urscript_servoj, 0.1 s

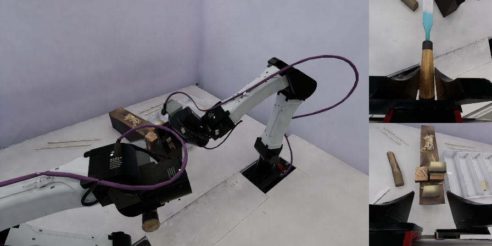R joints 69 86 50 -3 55 26, 249 -15 143, 93 13 -35, 18 -98 11, 86. L joints -110 46 53 -88 -42 -87, 47 173 169, 60 -33 -73, -36 -93 12, 33. Camera -251 274 633, 65 -47 -60, -59 -81 0
servoj([1.2060, 1.4948, 0.8686, -0.0443, 0.9608, 0.4596]) # right
rq_move(21) # right
servoj([-1.9190, 0.8031, 0.9241, -1.5294, -0.7381, -1.5251]) # left
rq_move(165) # left

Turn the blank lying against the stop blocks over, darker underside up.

servoj([1.1077, 1.5392, 1.1613, -0.6696, 0.6806, 0.7176]) # right
rq_move(20) # right
rq_move(195) # left
